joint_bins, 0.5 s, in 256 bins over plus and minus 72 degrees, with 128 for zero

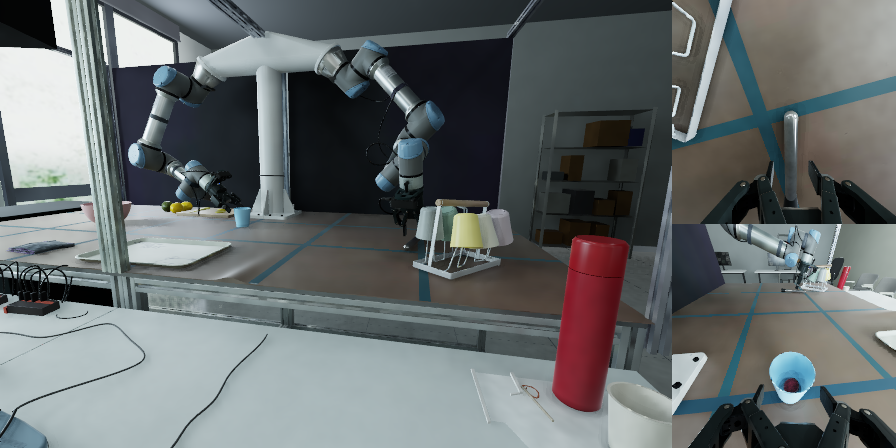R joints 21 -66 85 -14 103 6, 342 -21 75, 11 77 -63, 99 -15 -1, 87. L joints -73 -104 -66 -97 -133 5, 536 768 45, -25 7 -97, -29 -96 0, 56. Camera 1677 753 282, -96 -22 -18, -22 97 0

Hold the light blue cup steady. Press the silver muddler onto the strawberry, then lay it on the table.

127 131 124 129 127 128 253 129 128 130 125 128 127 160
